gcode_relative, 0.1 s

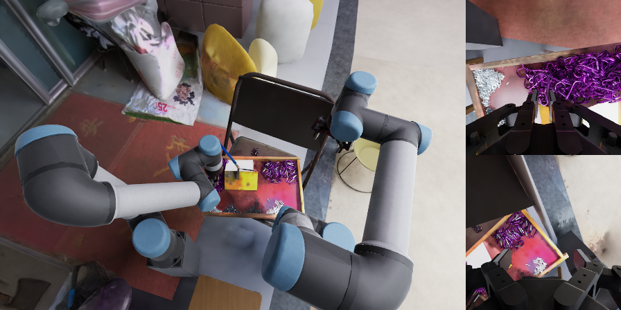R 328 -306 312, -2 2 -100, -66 -75 0, 85. L 286 121 75, 0 1 -100, 99 -14 0, 14. Camera -176 13 1062, 52 3 -86, 2 -100 -2

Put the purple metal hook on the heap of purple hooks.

T2 G91 G1 X3.1 Y-0.2 Z-0.2 A0.0 B0.0 C0.8 S0.5
